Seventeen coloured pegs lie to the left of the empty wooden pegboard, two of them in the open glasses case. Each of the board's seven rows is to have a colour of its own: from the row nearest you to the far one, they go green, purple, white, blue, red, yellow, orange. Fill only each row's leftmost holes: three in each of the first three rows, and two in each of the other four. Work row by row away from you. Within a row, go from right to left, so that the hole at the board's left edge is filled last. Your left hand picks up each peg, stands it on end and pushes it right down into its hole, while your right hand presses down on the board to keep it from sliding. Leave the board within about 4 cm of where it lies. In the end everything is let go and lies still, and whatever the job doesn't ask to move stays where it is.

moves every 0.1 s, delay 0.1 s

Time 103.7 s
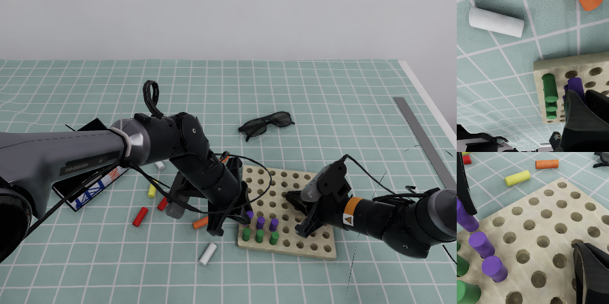C551 R532635328438555556568500574000 L510628313548587489524498597011

R501504498 L499505501
R501504498 L500506501
R501504498 L500506501499499501490
R501504498 L500505501
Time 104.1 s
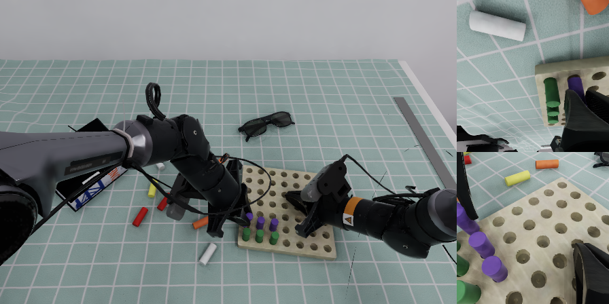C551 R532635328438555556568500574000 L509630313548587488524500597011

R501504498 L501504501
R501504498 L501503501
R501504498 L501503500499500501490
R501504498 L501504499
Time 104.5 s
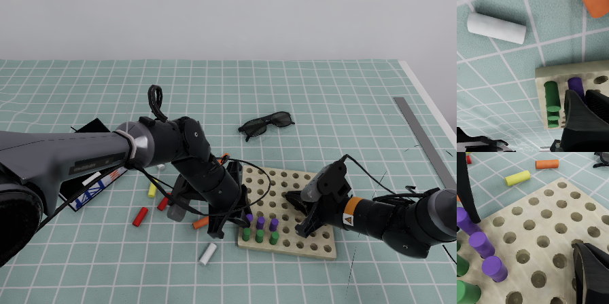C551 R532635328438555556568500574000 L510630313548587488524500597011

R501504498 L501505499
R501504498 L501507499
R501504498 L500508499499500502490
R501504498 L499509498498501501490
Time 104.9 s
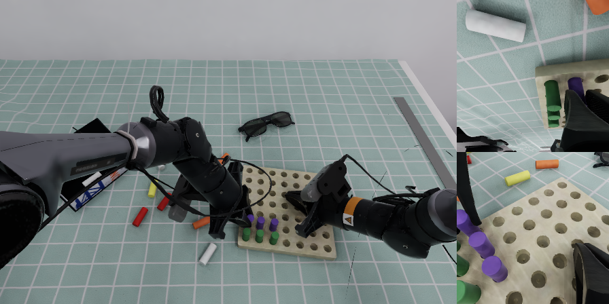C551 R532635328438555556568500574000 L510631312548587488524500597011

R501504498 L498507498498501500490
R501504498 L497505499499500493490
R501504498 L496504500499499487490
R501504498 L496504501497499486490
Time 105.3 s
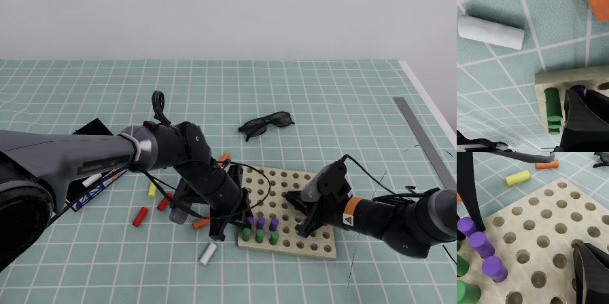C551 R532635328438555556568500574000 L510633313553584487524500597011

R501504498 L496504503495500487490
R501504498 L497503502496500493490
R501504498 L497503500497500497490
R501504498 L497503501
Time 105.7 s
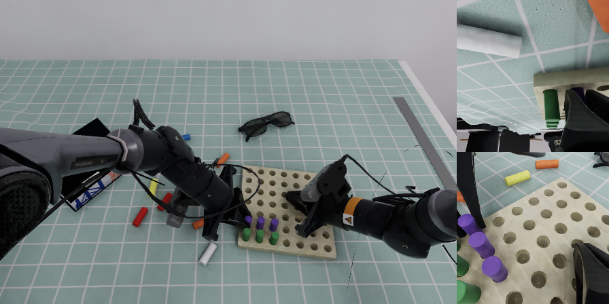C551 R532635328438555556568500574000 L510633313562577485524500597011

R501504498 L497503501
R501504498 L497503501
R501504498 L497503500
R501504498 L497503500
R501504498 L498503500
R501504498 L498503500499500500514
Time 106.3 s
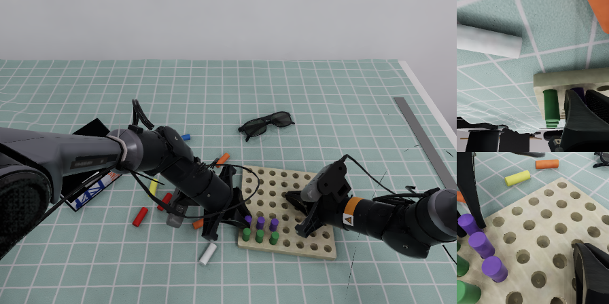C551 R532635328438555556568500574000 L510633313562577485523500597011

R501504498 L498503500499500500510
R501504498 L498502500500501500507
R501504498
R501504498
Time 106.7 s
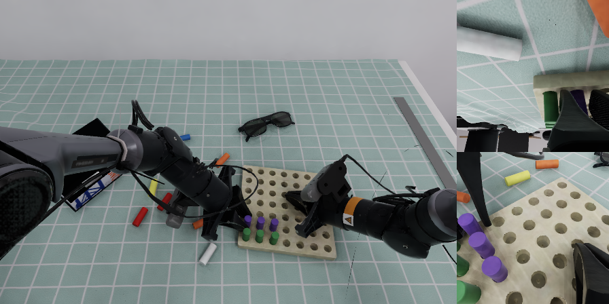C551 R532635328438555556568500574000 L510634313562577484523501597021

R501504498
R501504498 L493490501
R501504498 L486480502
R501504498 L485478501509502501500
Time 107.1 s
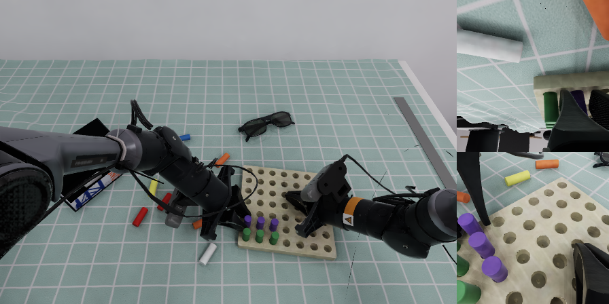C551 R532635328438555556568500574000 L508633313561577484524501597021

R501504498 L489478499517504502500
R501504498 L493481497523506502500
R501504498 L495485496526508503500
R501504498 L496486494527510503509
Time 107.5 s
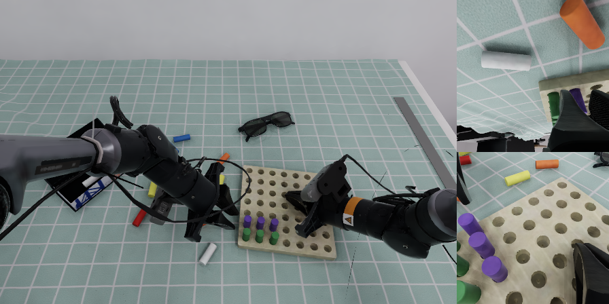C551 R532635328438555556568500574000 L502630312557582495529486595021

R501504498 L496487494527510504509
R501504498 L496487494527511504506
R501504498 L495488494526511504500
R501504498 L495488494526512504500
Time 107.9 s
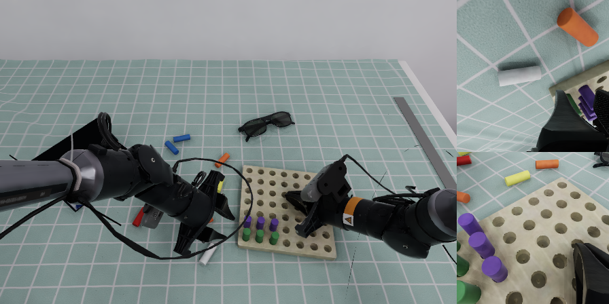C551 R532635328438555556568500574000 L499629308552585509542465584030

R501504498 L496488494526512505500
R501504498 L496488494526513505500
R501504498 L496488494525513505500
R501504498 L496489494525514506500
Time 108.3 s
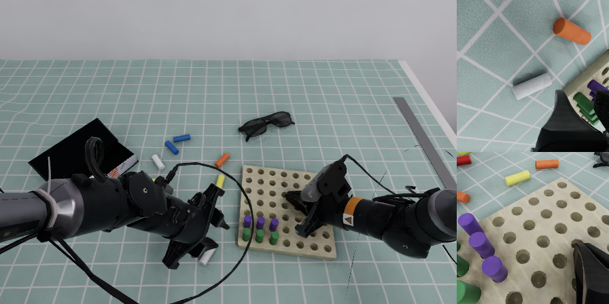C551 R532635328438555556568500574000 L496629304548585522557451566030

R501504498 L497489494524514506500
R501504498 L497489494524514506500
R501504498 L497489494524514506500
R501504498 L497489494524514506500
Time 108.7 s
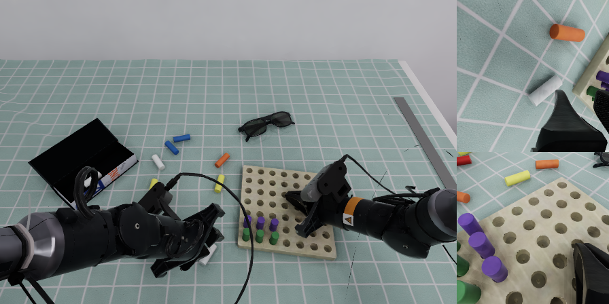C551 R532635328438555556568500574000 L494629301544583534571445544030

R501504498 L497489494523514506500
R501504498 L497489494523515506500
R501504498 L497489494523516507500
R501504498 L498489494523516507500
